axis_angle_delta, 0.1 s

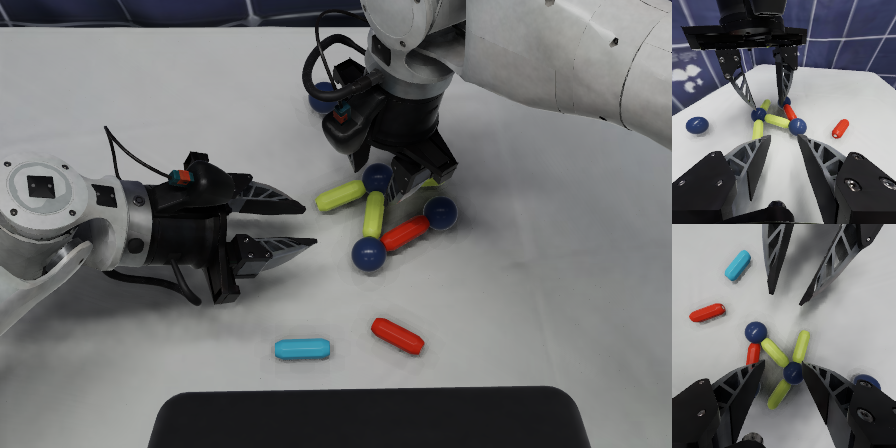R 469 -21 65, -13 16 -98, 77 64 1, 44. L 414 60 62, 22 -85 -48, -97 -25 0, 33. Camera 4 3 854, 46 2 -89, 1 -100 -2

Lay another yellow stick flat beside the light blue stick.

right position: 0.4 -0.1 -0.4; rotation: -0.69 0.69 0.23 0.2; gripper: 4.4
left position: 1.2 -0.3 0.0; rotation: -0.06 -0.06 1.00 1.3; gripper: 3.3
